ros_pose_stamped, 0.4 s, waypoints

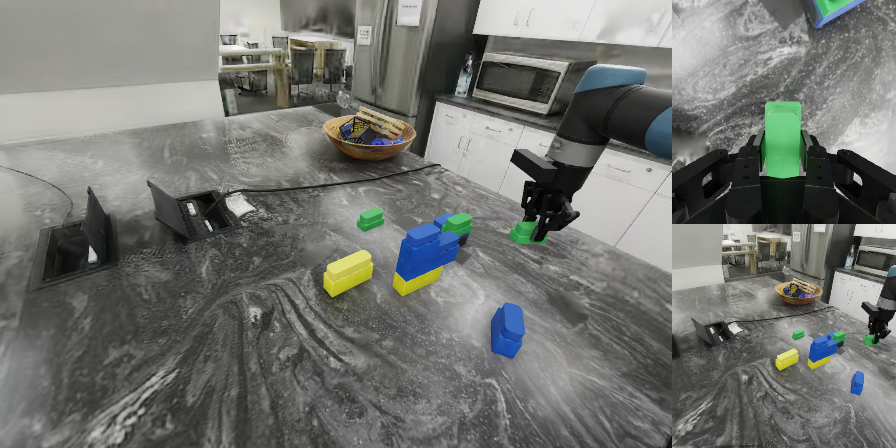R 344 -151 74, 0 0 -100, 57 -82 0, 29. Camera 431 499 424, 43 -70 -58, -84 -54 4
pose: {position: {x: 0.3437, y: -0.1514, z: 0.0744}, orientation: {x: -0.954, y: -0.300, z: 0.000, w: 0.003}}
gripper: {position: 0.0289}

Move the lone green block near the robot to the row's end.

pose: {position: {x: 0.3877, y: -0.2559, z: 0.0612}, orientation: {x: -0.964, y: -0.265, z: 0.000, w: 0.003}}
gripper: {position: 0.0001}
